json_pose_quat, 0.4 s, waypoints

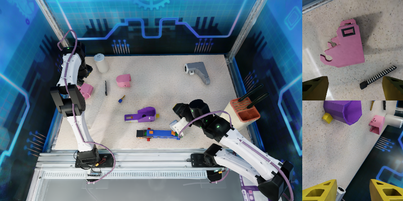R 208 -126 190, 60 52 -60, 28 57 77, 35. L 435 396 157, 10 24 -97, 93 -37 1, 61. Camera -164 -8 951, 49 1 -87, 0 -100 -2
{"right": {"position": [0.208, -0.126, 0.190], "rotation": [0.235, 0.266, 0.855, 0.379], "gripper": 0.035}, "left": {"position": [0.435, 0.396, 0.157], "rotation": [0.069, -0.820, -0.557, -0.111], "gripper": 0.061}}

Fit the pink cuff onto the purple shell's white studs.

{"right": {"gripper": 0.036}, "left": {"position": [0.438, 0.416, 0.153], "rotation": [0.083, -0.774, -0.619, -0.104]}}
